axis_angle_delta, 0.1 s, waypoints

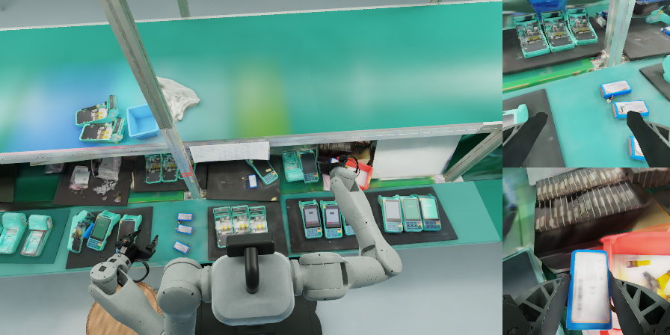R 534 -411 93, 69 -15 -71, -36 -92 -15, 37. L 251 412 131, 76 -30 -58, -35 -94 2, 82. Camera -132 -7 1327, 48 -2 -88, -7 -100 -2

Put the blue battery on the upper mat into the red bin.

right position: -0.6 -4.5 -0.1; rotation: -0.03 -0.11 -0.99 4.6; gripper: 2.2
